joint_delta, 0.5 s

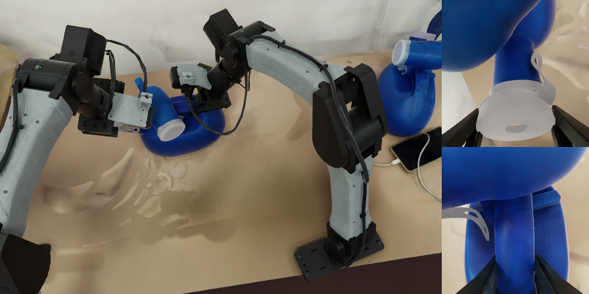R joints 13 119 97 -54 -38 -66, 414 -106 116, 5 65 -76, 99 -10 -2, 31. L joints -30 122 120 -69 1 88, 418 62 174, 28 -19 -94, -83 44 -34, 62. Camera 3 1 803, 38 -17 -91, -36 -93 3

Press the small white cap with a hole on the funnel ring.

R503500496506501503469 L505529480526496493459
